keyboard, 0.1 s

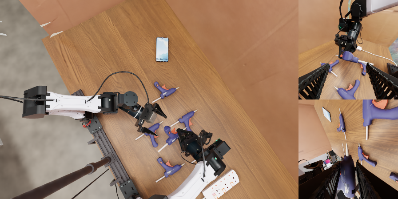R 147 838 15, -47 64 61, 17 74 -64, 31. L 50 764 50, 84 24 -49, -47 -14 -87, 81. Camera 999, 1 98 21, 100 -1 0

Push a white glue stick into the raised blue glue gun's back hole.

R> x31 L> a1 f1 s1
